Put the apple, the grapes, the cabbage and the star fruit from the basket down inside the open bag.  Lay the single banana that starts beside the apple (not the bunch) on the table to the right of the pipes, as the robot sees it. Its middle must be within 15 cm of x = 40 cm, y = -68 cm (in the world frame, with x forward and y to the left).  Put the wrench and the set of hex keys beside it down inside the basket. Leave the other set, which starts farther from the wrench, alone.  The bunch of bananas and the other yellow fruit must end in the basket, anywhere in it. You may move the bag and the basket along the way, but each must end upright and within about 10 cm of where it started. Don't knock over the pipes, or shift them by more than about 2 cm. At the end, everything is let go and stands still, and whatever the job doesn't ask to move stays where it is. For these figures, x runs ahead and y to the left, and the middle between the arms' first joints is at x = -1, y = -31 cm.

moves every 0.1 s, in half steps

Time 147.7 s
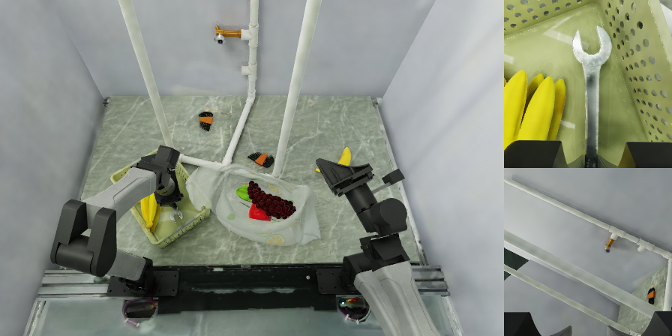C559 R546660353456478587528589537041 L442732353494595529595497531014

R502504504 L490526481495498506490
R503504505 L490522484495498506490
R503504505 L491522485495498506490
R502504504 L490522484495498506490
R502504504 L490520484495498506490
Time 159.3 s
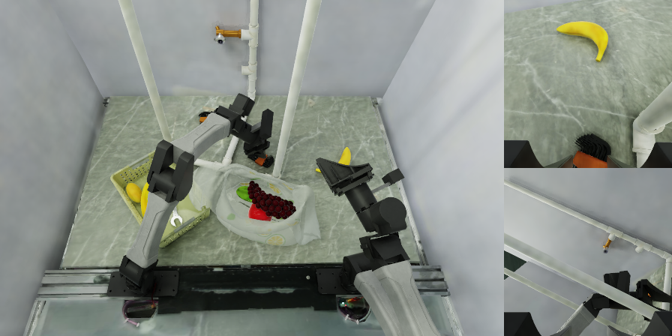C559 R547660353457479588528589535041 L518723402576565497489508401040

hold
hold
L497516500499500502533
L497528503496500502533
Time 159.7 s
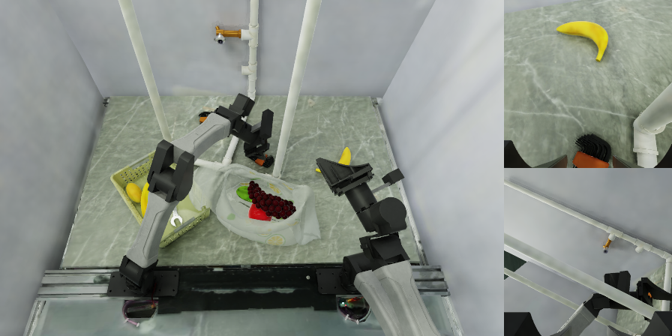C559 R547660353457479588528589535041 L518724402576565497489508401063

L496542505495500503520
L495548506493500505500
L496534505
L496522505
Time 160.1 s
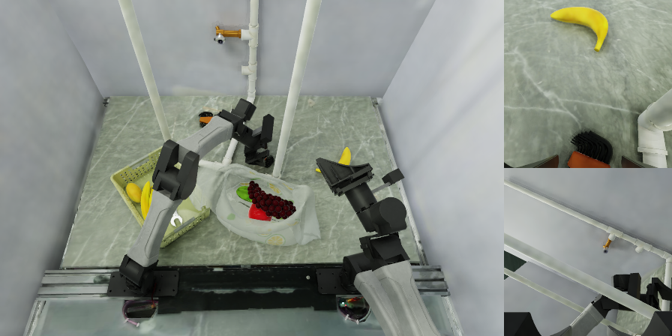C559 R547660353457479588528589535041 L519731402574567494488504401073

L496514505497500500500
L496514505499498502500
L497520503496498502500
L496516499
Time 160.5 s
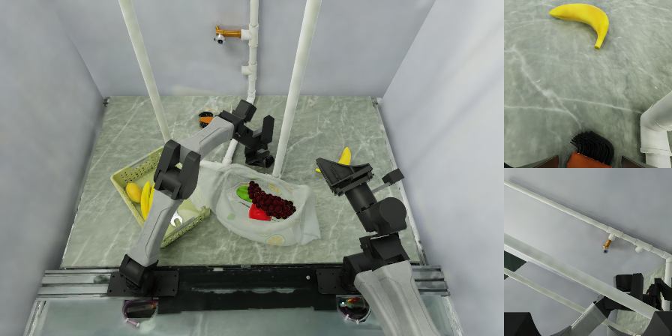C559 R547660353457479588528589535041 L519733402574567493488503401073

L493518502
L495516503497498503500
L496514502
L496516502
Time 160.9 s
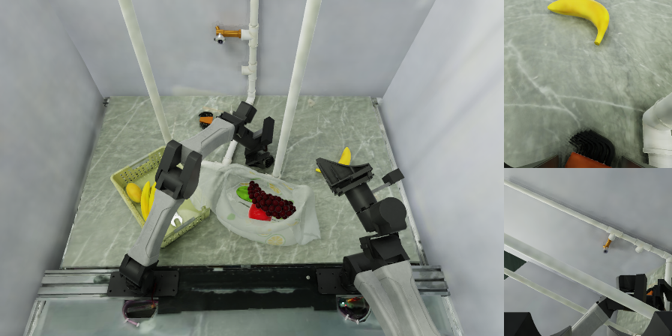C559 R547660353457479588528589535041 L519736402574567493488502401073

L493518502496498502500
L493514502
L495512503
L496506502
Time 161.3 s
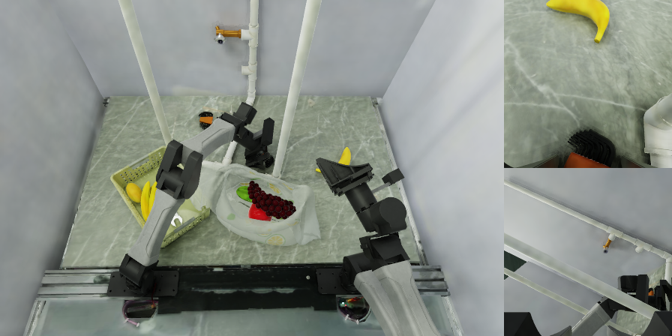C559 R547660353457479588528589535041 L519737402574567492488501401073

L494506501
L493506499
L493506499
L493506499
L494506498
L493506499
L496506499
L496506499
L496506499
L496506499
L496506499
L497506497
L496506499
L496506499
L496506499
L497506497
L497506497
L497506497
L496506499
L496506499
L497506497
L497506497
L497506497499500502492
L497506497499500502492
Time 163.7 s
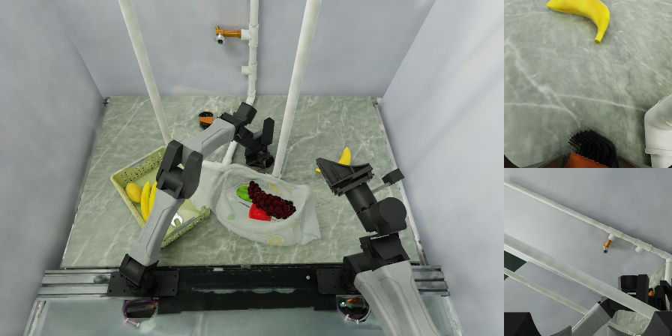C559 R547660353457479588528589535041 L519737402574567492488501401065

L496506499499498502484
L496506499497498503484
L494506498497498503484
L495506496497498503484
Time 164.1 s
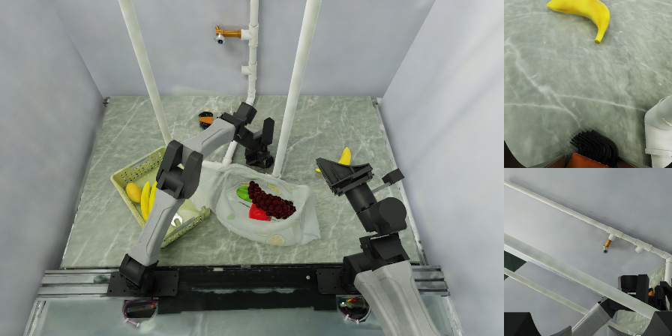C559 R547660353457479588528589535041 L519737402574567492488501401059

L494506498497498503492
L494506498497498503492
L494506498497498503492
L495506496
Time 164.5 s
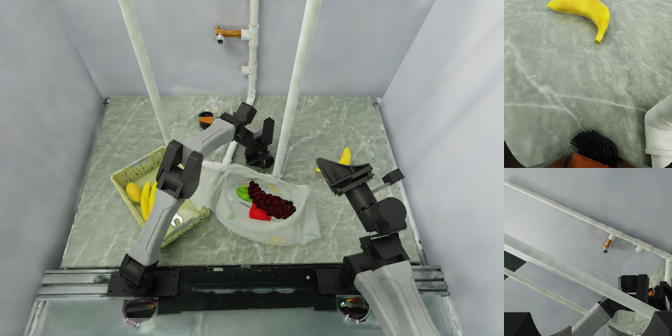C559 R547660353457479588528589535041 L519737402574567492488501401059

L495506496
L494506498
L494506498
L494506498
L497506497
L495506496
L494506498
L494506498
L494506498
L495506496
L495506496
L495506496
L494506498
L494506498
L497506497
L497506497
L496504499
L494506498
L494506498
L497506497
L497506497
L496506499
L494506498
L494494498500500503490
L497482497502500501490
L495466496506498499490
L495448496507498498490
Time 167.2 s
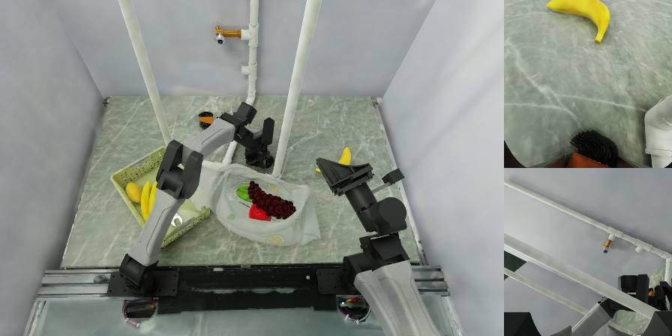C559 R547660353457479588528589535041 L519737402574567492488501401059

L493430497510498498490
L493410497512498494490
L493404497513498493490
L497398497515500491490
